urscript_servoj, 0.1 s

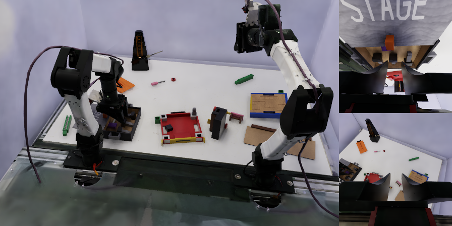R joints 15 66 79 -36 -9 -4, 329 -191 346, 84 39 -37, 43 -90 1, 34. L joints -5 81 47 -55 1 -92, 218 250 45, 2 -1 -100, 100 -4 2, 40. Camera -714 -79 863, 77 11 -63, 14 -99 0
servoj([0.2648, 1.1466, 1.3775, -0.6198, -0.1651, -0.0749]) # right
rq_move(159) # right
servoj([-0.0813, 1.4201, 0.8170, -0.9513, 0.0188, -1.6128]) # left
rq_move(142) # left

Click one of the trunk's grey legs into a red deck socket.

rq_move(158) # right
servoj([-0.0876, 1.4614, 0.7666, -0.8918, 0.0261, -1.6188]) # left
rq_move(143) # left
